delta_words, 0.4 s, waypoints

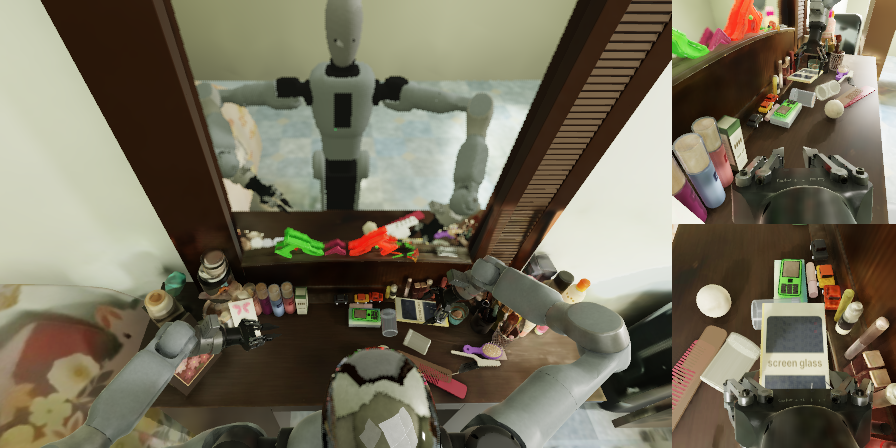R 312 1159 594, -52 85 1, 3 0 100, 88. L -172 1050 472, 79 50 34, 40 0 -92, 25. Camera 1228, 1 76 65, 100 -1 0

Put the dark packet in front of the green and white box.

R left 90 up 40 near 30 tipright 3 close 41 L up 1 near 1 tipaway 0 open 1
